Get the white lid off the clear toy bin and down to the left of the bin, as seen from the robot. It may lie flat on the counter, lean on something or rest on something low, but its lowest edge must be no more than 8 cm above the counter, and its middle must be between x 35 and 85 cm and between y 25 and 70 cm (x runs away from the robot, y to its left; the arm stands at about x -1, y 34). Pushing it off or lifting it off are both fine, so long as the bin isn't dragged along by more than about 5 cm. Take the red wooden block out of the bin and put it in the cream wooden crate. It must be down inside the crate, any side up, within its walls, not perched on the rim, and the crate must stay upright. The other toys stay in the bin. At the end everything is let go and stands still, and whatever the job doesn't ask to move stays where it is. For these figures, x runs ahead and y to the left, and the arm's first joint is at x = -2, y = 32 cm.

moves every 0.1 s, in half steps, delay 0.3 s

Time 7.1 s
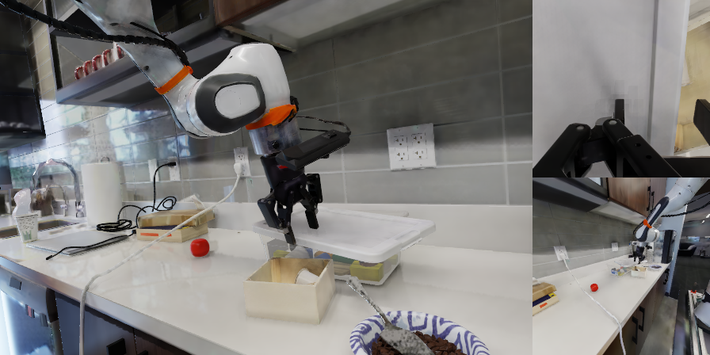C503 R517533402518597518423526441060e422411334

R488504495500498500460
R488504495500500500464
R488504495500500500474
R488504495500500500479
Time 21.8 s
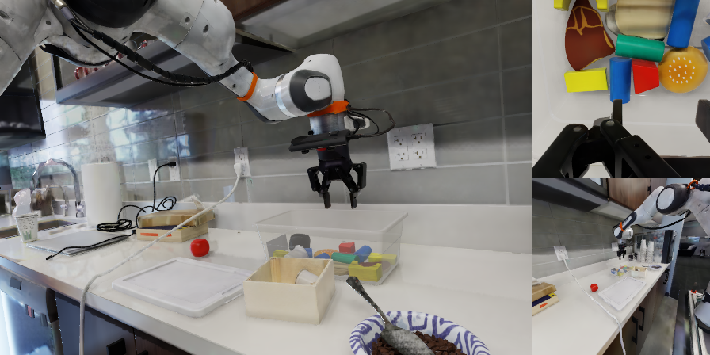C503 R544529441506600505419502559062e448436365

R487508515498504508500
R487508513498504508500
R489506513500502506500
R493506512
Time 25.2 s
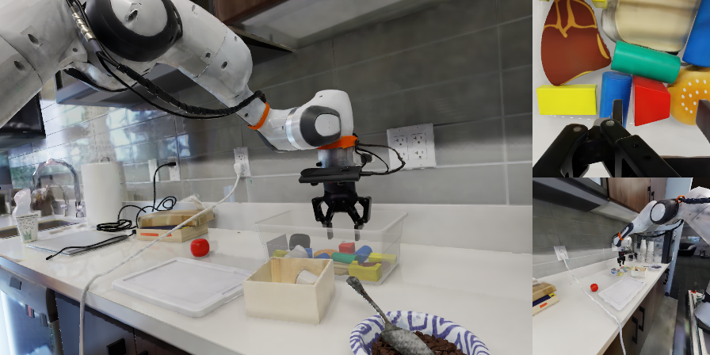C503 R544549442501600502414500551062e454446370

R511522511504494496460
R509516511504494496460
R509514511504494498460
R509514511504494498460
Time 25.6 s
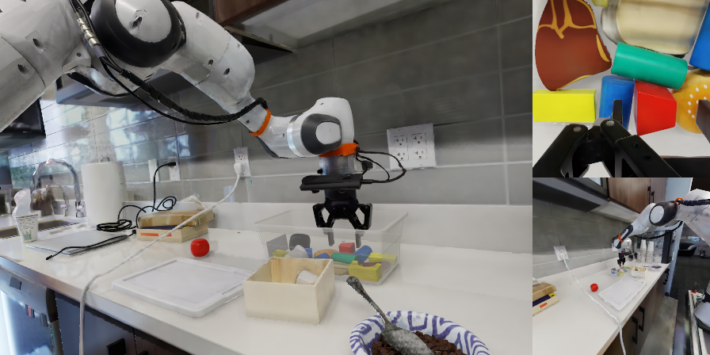C503 R545553443501600502414500550061e455448370

R509514511504494498461
R510514509504496498468
R508514506504496498469
R506514506502498498469
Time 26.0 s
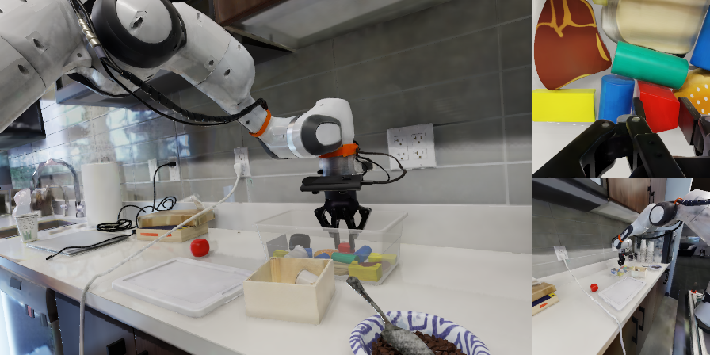C503 R545553443501600503413500550032e455448370

R502514504
R500514502
R500514502
R500512500
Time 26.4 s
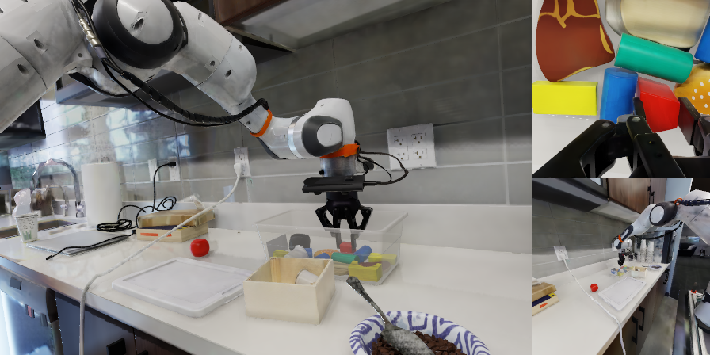C503 R546553444502600505412500548031e455448370

R496494498
R494476494
R494440494
R492404492
R492406492
R489422489
R487448485
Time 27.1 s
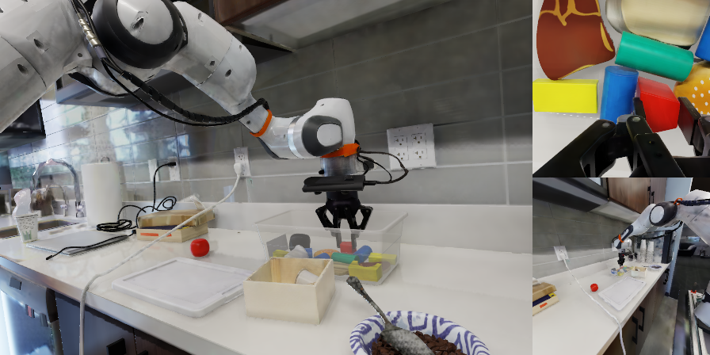C503 R546552444503600505412500548031e455447370

R487470485494500504490
R487480485494500504490
R491482487
R497482490
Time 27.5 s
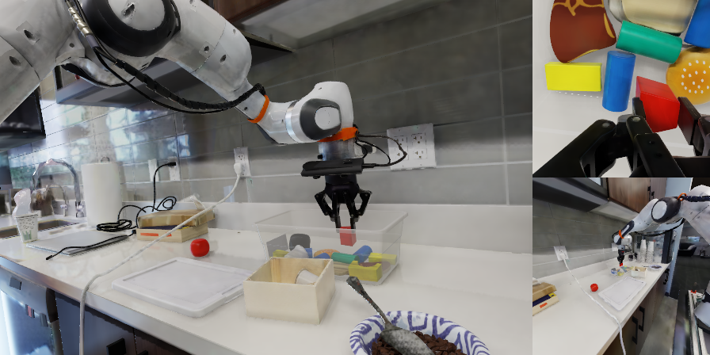C503 R546543445504600507412500548031e454444368

R500486492
R500492494
hold
hold
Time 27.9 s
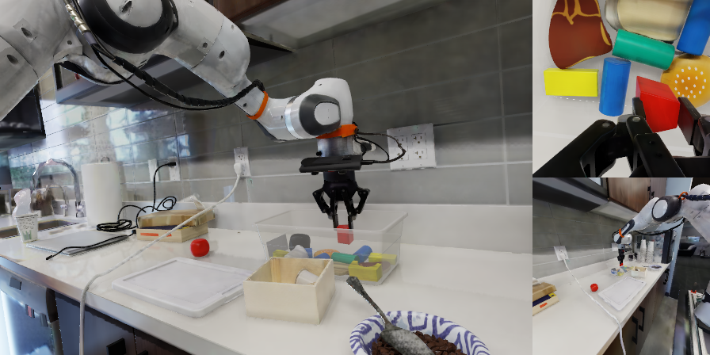C503 R545542443502600505412499548031e453443368

R500506500
R500506500
R500506502
R500504502
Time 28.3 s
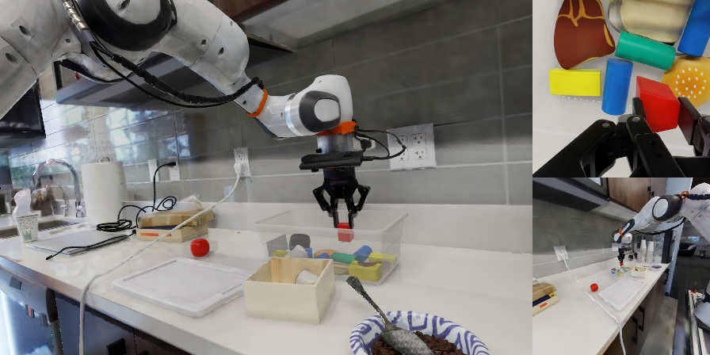C503 R545541443502600504412500548031e453443367

R500504502
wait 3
R504500502
R504500502
hold
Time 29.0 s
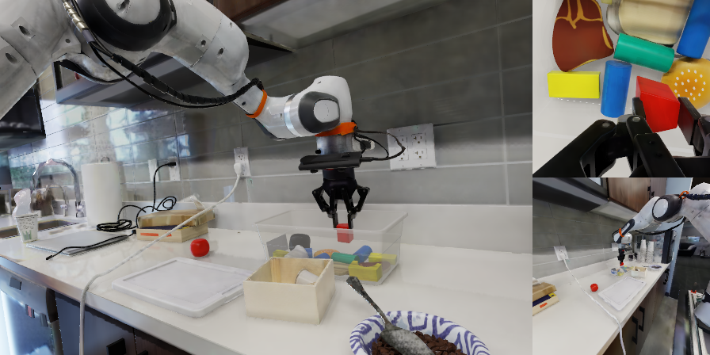C503 R545541443502600504412500548031e453442367

R502500502
R502500502
R502500502
R500458500
R498416496
R489384485
R476368473
R455386451500498504490
R440412434498496504490
R440448436498496504490
R430474428498494506490
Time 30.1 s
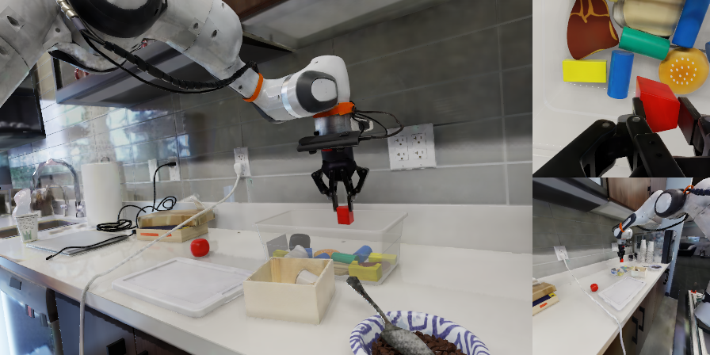C503 R545527442504600505412501548031e450438365

R422488421498492504490
R424492420500490504490
R421492415502488502490
R419490413502488500490
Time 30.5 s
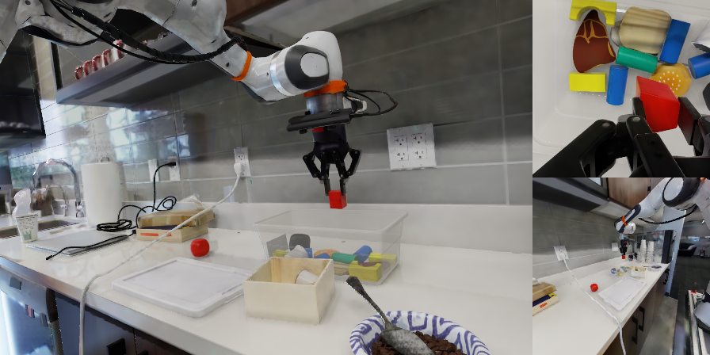C503 R540519435503600504413501549031e444429359

R419490413502488500490
R417492413502488498490
R417492413504488498490
R421492415504488498490
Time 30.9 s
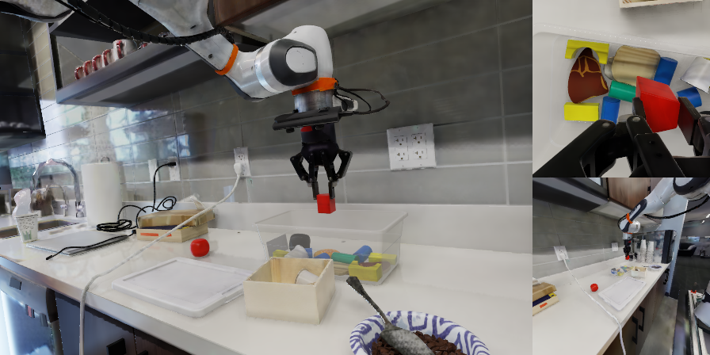C503 R531519424502600503412500547031e438422351

R419492413504486498490
R421492411504486498490
R425492416504488498490
R425500416504488498490
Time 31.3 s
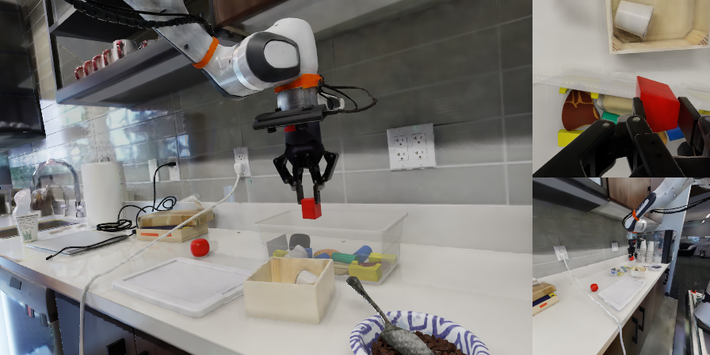C503 R522519413501600503411500545031e430415343

R427510418504488498490
R444510437504488498490
R451530445504490496490
R459546452504490496490
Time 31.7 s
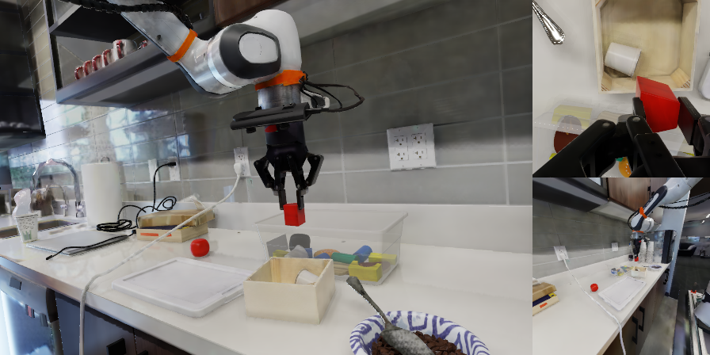C503 R512519402501600503409500542031e421411334

R470568462504490496490
R478582471504492498490
R487568479504492498490
R497574490504494498490
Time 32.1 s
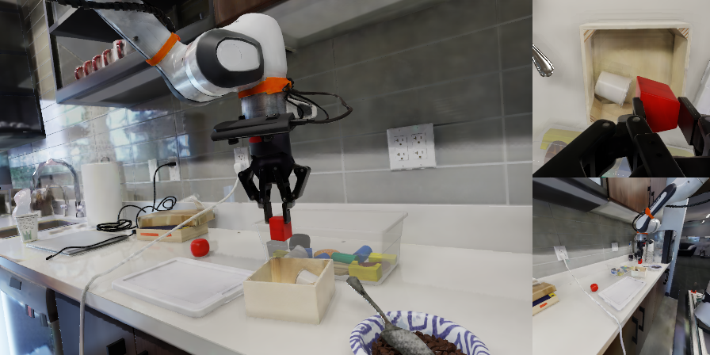C503 R505525395501600503409500540031e417410329

R502574496504494500490
R504574500
R504554502
R506546502
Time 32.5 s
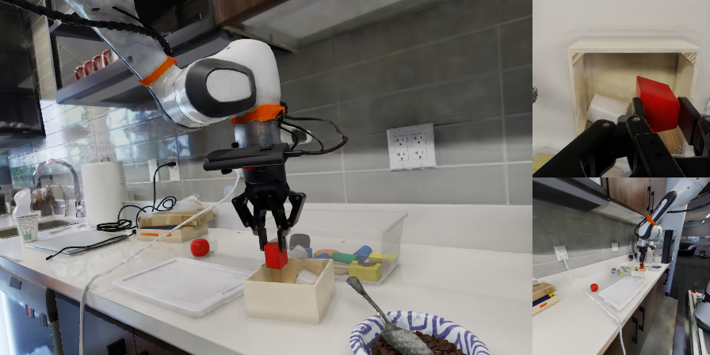C503 R502536392502600503408501539031e418410330

R506538502
R506536502
R504532502
R504528502
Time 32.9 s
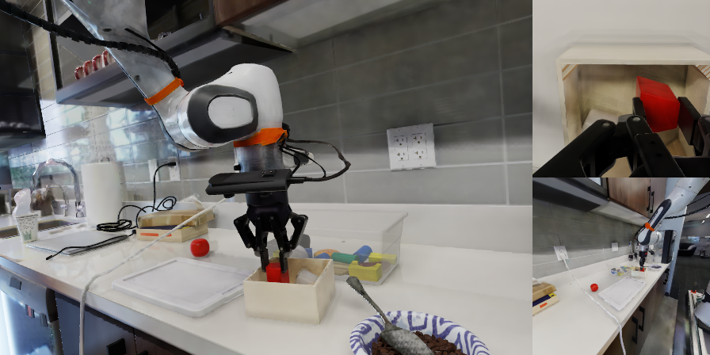C503 R502545391502600503408501539031e422411334

R504524502
R504522504
R504522504
R502522504
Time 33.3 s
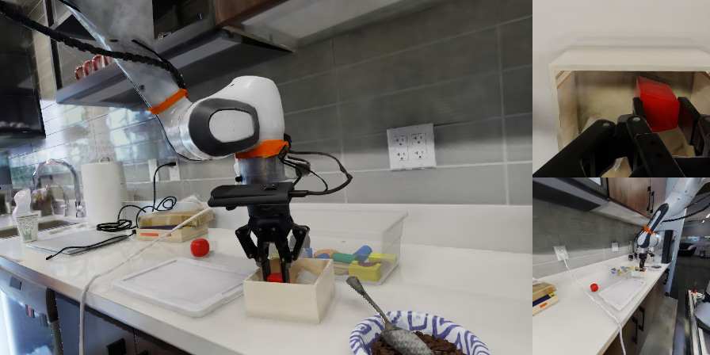C503 R502550391502600503408500539031e425412337

R502516504
R502510504
R500508502
R500508502
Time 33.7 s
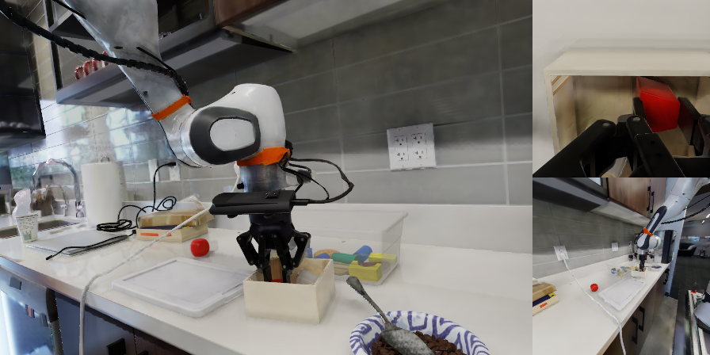C503 R503552391502600503408500539031e426413338

R500508502
R498508500
R498508500
R498508500
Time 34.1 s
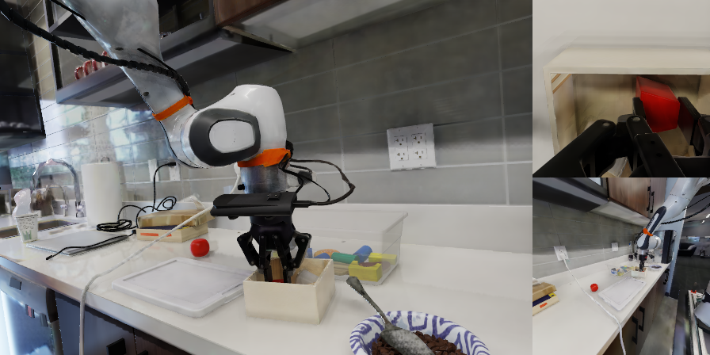C503 R503553392502600504407500538031e427413338

R498508500
R498508500500500500514
R498508500500500500512
R498508500500500500512
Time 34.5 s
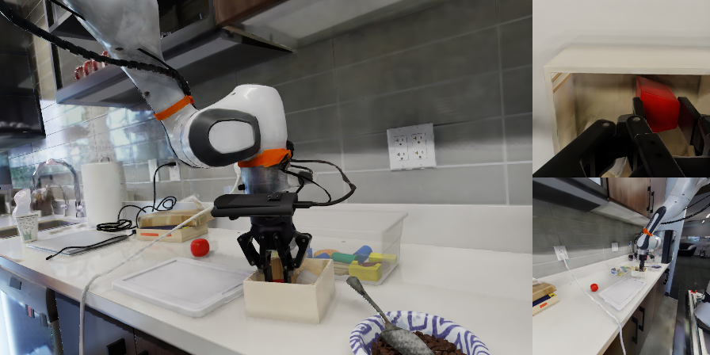C503 R503553392502600505407500537031e427413338

R498508500500500500512
hold
hold
R502492500
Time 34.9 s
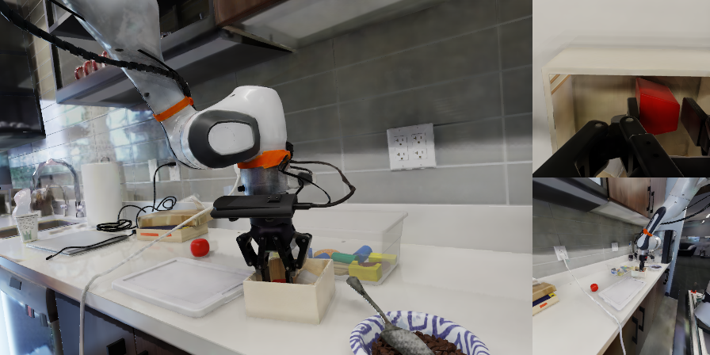C503 R503553392502600505407500537042e427413339

R502492500
R502492500
R500492502
R500492502
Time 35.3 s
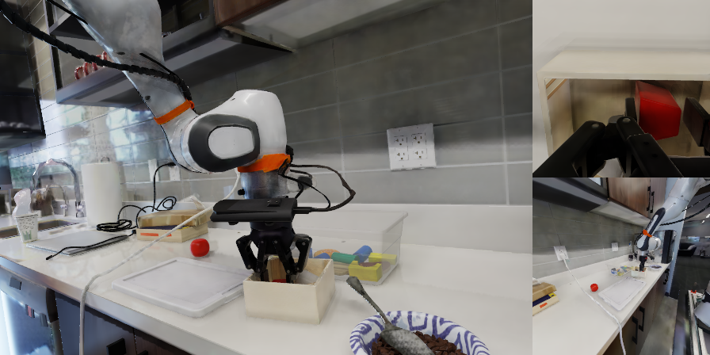C503 R503555392502600505407500537043e428414339

R500492502
R500458500
R498426500
R496384498498500502507
R494352494496500502507
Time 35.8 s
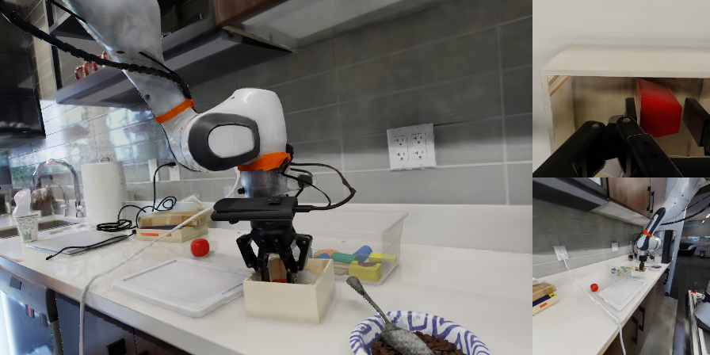C503 R503554392502600505407500537043e427413338

R495336490496502502540
R495332486494504502538
R495384482494504502536
R497436482492506500526
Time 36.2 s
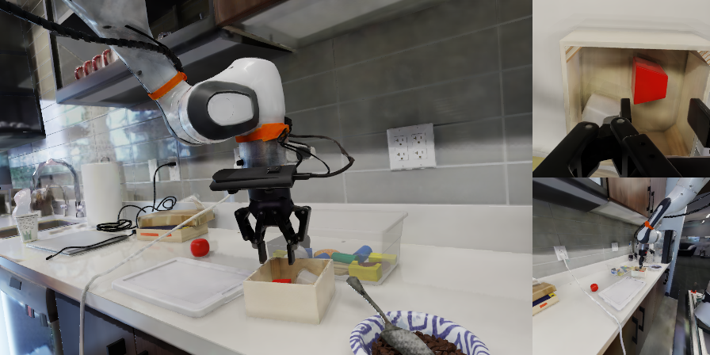C503 R504539394502600507407499536052e420411332

R497482482490506501516
R499508484490506501506
R499514486490506503500
R501512488490506501500
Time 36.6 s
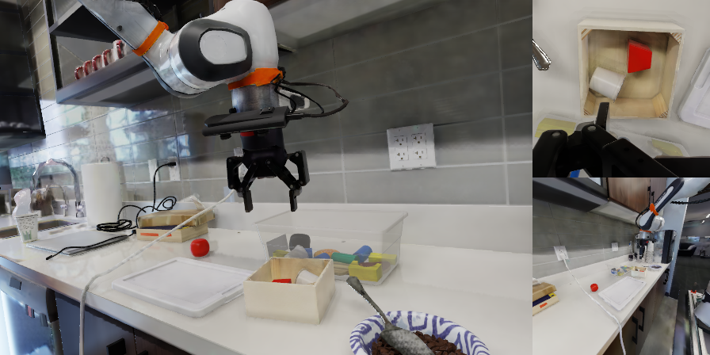C503 R503520394502600509406499535085e411409324

R501510490492504502500
R502506496494502502500
hold
R504498504
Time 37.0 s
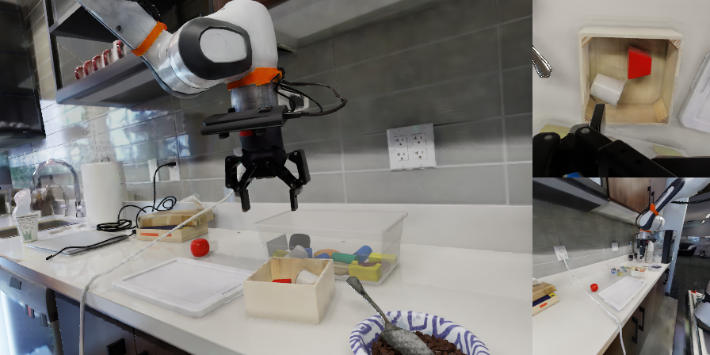C503 R503521392502600507407499536088e411409324

R504496504
R502496504
R500498504
hold
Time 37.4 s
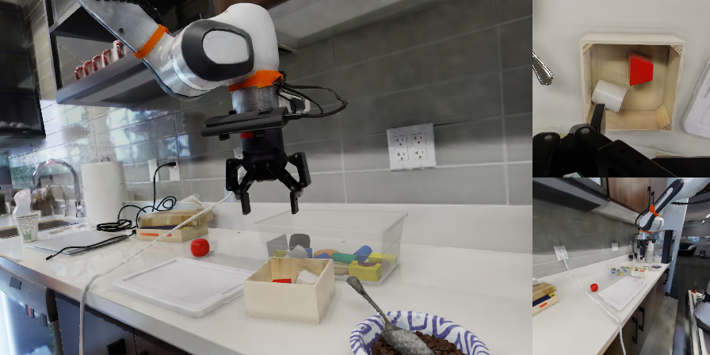C503 R503521391501600504407500537088e412409324

hold
hold
hold
hold
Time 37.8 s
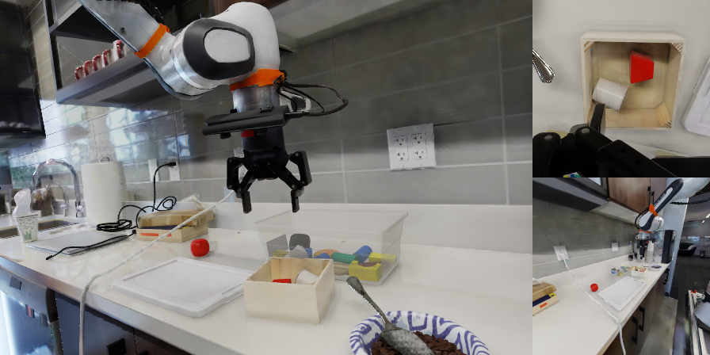C503 R503521392501600504407500537088e412409324

hold
hold
hold
hold
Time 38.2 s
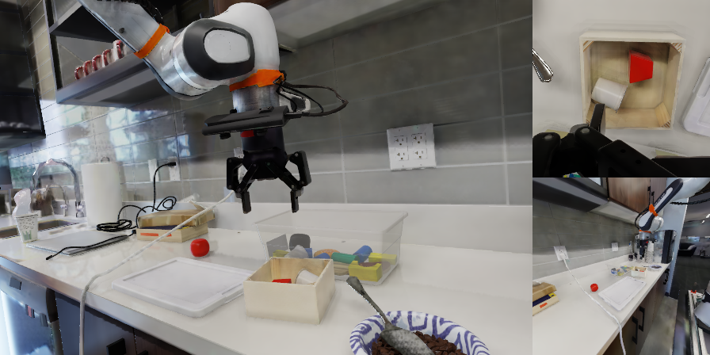C503 R503521392501600504407500537088e412409325

hold
hold
hold
hold
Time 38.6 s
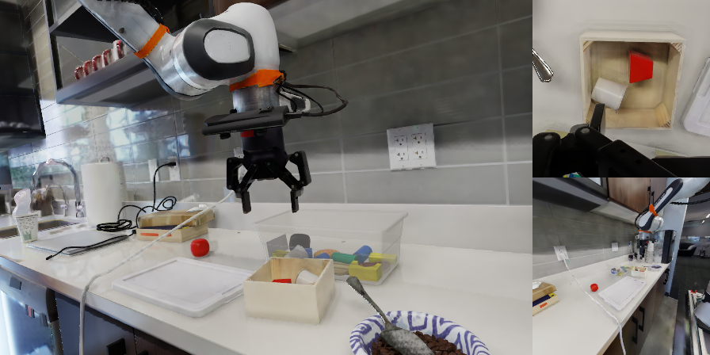C503 R503521392501600504407500537088e412409325

hold
hold
hold
hold
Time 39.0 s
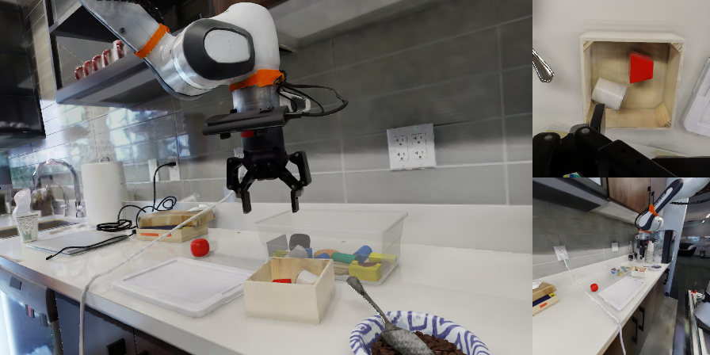C503 R503521392501600504407500537088e412409325

done
